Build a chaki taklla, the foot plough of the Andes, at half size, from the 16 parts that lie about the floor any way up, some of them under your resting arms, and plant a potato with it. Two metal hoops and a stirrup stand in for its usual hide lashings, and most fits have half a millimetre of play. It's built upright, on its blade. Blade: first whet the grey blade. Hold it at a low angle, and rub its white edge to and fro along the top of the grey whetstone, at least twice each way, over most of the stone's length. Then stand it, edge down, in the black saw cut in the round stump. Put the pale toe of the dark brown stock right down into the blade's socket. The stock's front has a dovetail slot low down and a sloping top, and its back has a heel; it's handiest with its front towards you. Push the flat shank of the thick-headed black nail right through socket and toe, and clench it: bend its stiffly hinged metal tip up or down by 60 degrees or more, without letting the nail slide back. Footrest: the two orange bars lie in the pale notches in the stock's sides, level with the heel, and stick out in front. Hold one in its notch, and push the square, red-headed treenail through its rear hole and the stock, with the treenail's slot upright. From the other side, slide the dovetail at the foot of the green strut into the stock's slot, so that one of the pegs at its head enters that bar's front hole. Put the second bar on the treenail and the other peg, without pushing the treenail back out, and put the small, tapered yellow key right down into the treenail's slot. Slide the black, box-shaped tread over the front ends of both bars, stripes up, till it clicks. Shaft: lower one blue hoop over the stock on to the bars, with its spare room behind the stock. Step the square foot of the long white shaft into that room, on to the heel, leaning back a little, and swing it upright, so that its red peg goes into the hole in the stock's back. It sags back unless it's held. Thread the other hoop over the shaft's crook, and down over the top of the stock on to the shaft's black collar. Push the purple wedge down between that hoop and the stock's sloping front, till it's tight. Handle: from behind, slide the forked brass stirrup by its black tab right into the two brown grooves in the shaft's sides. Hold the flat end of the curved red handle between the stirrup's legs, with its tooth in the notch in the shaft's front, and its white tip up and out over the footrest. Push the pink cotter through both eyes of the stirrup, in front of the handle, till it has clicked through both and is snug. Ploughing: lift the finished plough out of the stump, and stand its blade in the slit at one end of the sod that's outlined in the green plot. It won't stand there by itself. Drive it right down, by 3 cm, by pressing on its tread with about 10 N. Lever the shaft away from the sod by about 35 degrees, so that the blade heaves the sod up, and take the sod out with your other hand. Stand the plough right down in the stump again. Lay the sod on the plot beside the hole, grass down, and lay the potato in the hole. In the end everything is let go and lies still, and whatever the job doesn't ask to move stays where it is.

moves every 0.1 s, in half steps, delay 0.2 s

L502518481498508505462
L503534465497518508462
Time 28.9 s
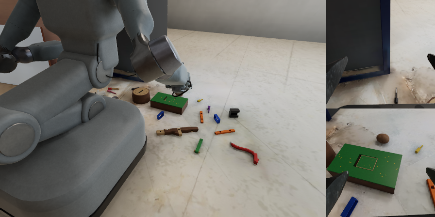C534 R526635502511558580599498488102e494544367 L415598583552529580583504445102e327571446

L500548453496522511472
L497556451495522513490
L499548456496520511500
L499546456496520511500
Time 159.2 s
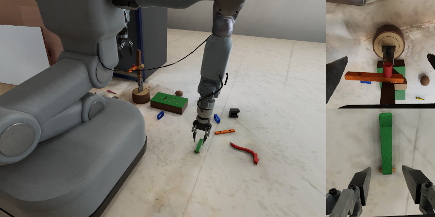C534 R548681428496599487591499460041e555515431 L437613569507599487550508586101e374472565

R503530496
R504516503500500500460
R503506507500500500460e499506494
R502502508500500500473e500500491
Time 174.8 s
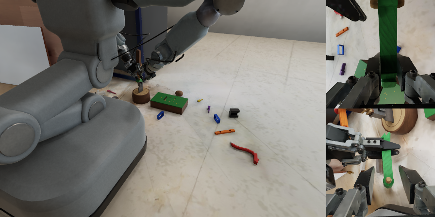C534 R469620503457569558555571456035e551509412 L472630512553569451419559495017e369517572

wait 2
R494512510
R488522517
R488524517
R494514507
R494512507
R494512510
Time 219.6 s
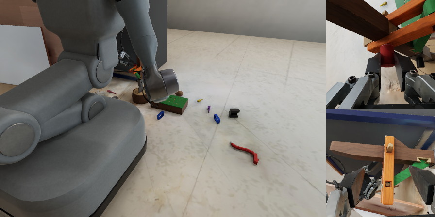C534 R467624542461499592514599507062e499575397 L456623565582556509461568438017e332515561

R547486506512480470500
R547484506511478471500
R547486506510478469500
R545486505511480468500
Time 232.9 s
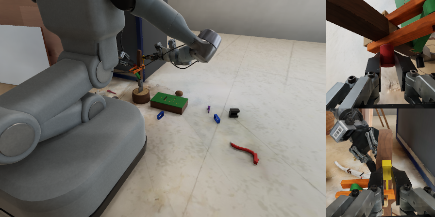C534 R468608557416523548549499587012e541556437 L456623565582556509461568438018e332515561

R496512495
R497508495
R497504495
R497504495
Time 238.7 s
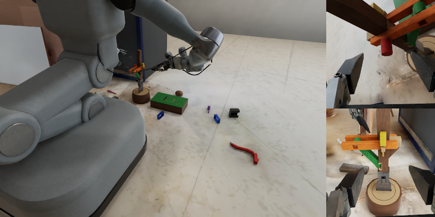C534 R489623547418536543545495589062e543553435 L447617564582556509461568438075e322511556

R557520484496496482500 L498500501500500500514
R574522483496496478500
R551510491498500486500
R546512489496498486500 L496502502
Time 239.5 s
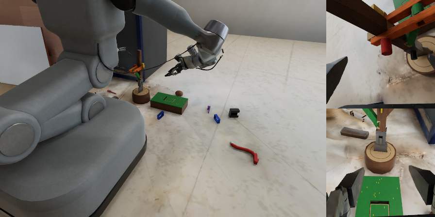C534 R509630540426557537538491592062e547547434 L447616563582556509461568438101e321510555

R559520481495496480500
R573520481494496478500
R546512489496498486500
R546512489498498486500
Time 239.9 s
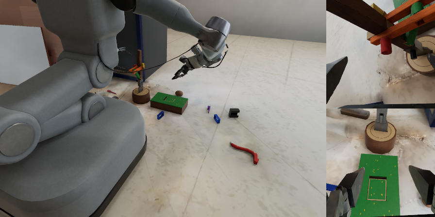C534 R520634537433567533535489593062e548544434 L447617563582556509461568438101e321510555

R560520483495496480500
R573520481496496478500
R546510489498498486500
R547512487496498486500
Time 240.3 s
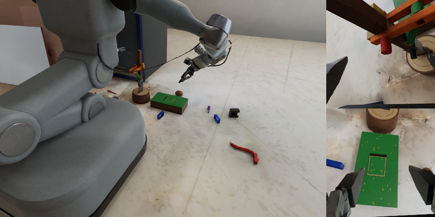C534 R530638533441576528530488595062e549542435 L447617564582556509461568438101e321510555

R560518483496496482500
R570520480496496478500
R545512488498498486500
R544510490498498486500
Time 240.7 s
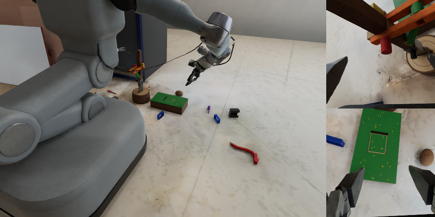C534 R541642530450583524526488596062e550541435 L447617564582556509461568438101e321510555

R561518484496496482500
R571520482495496480500
R546512489498498486500
R540512492498498486500
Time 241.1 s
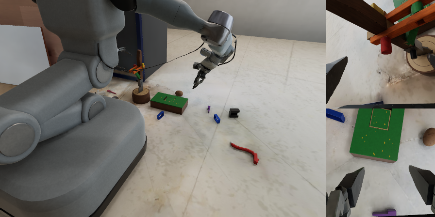C534 R553645526460590520521488597062e550540436 L447617564582556509461568438101e321510555

R557516484495496480500
R570520480494496478500
R546512489498498487500
R542512491498496487500
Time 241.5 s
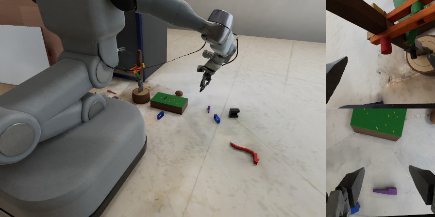C534 R564649522472595516517488598062e550539437 L447617564582556509461568438101e321510555

R558518486496494482500
R567520482494496478500
R541512489498498486500
R540512490498498487500
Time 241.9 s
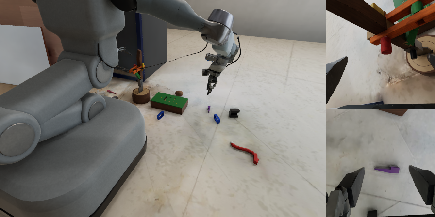C534 R575652519483598512512490599062e550539438 L447617564582556509461568438101e321510555

R557518484496496482500
R568522481494496478500
R540512492498498487500
R541512489498498487500
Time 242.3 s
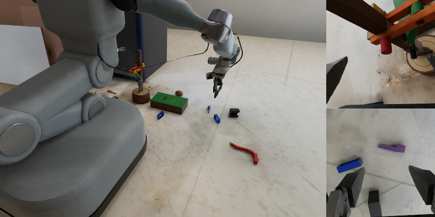C534 R586656515495599509508492599062e550539439 L447617564582556509461568438101e321510555

R559518483495496480500
R568522479494496478500e494516507
R540514492498496487500e495514503
R535512490499498489500
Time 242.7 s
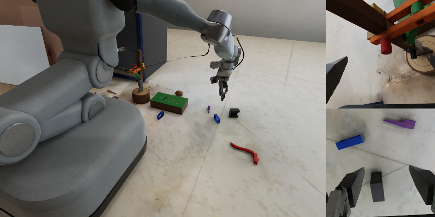C534 R598659512510599505503494600062e550540440 L447617564582556509461568438101e321510555

R541512489498498486500
R539514488497498488500
R531512492498498490500
R528508493498498492500
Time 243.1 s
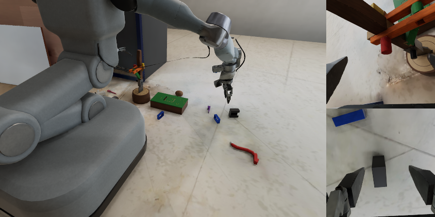C534 R605662509517598504501496600062e549542441 L447617564582556509461568438101e321510555

R522506496499498494500
R519504498499498494500
R515504499
R513504500500500496500
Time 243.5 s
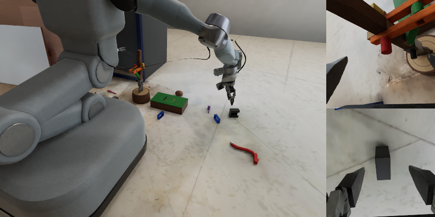C534 R610664508522597503499497600062e549543442 L447617564582556509461568438101e321510555

R514502498499500494500
R514502498
R509504500501498497500
R505502502
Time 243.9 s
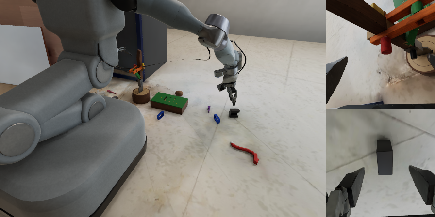C534 R613664507525597502499498600062e549543443 L447617564582556509461568438101e321510555

hold
hold
hold
R504524500500500500490
R506550499498500501490
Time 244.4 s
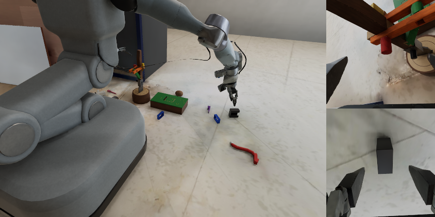C534 R614665507526596503498498600062e548545445 L447617564582556509461568438101e321510555

R507562497498502501493
R515558495
R516540492
R514524491
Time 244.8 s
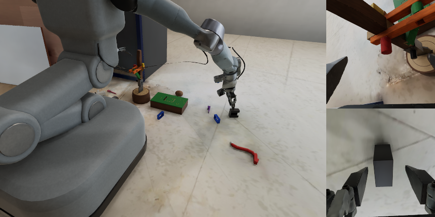C534 R614675508526597503498498600053e545549450 L447617564582556509461568438101e321510555

R511508495500502500460
R505502497500500500460
R503498501500500500460
R501498502500500500472
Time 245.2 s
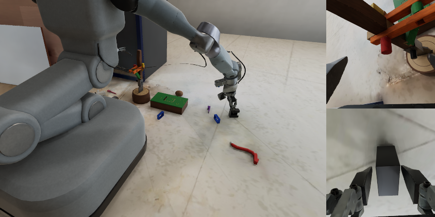C534 R616679506526597502499498600035e543553456 L447617564582556509461568438101e321510555

R501498502500500500471
R501498502500500500471
R501476502
R499454503
R503446505
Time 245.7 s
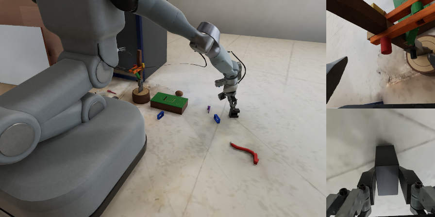C534 R616679506526597502499499600029e543552455 L447617564582556509461568438101e321510555

R497454508
R495474509
R498490505
R499496503
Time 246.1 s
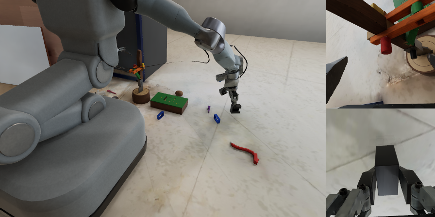C534 R616670506526597501499499600029e547547449 L447617564582556509461568438101e321510555

R503496501
R502498499
R502498499
R503498501
R502498499
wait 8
R474492501506496504490 L487498477496500495500
R445484501513492509490 L475496452489500490500
R428482503519488511490 L467500434483500488500
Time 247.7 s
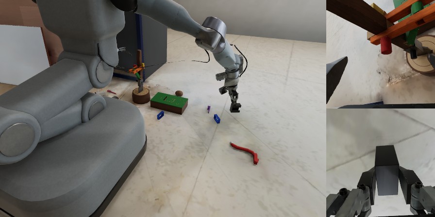C534 R615669507526597503499497600029e547546446 L446616563583555509461568438101e320510555

R421482511519486511490 L468498431483502488500
R418482510519486511490 L467498434483502488500
R449490509512492507490 L479500461490500494500
R451490503511492508490 L481500465490500494500
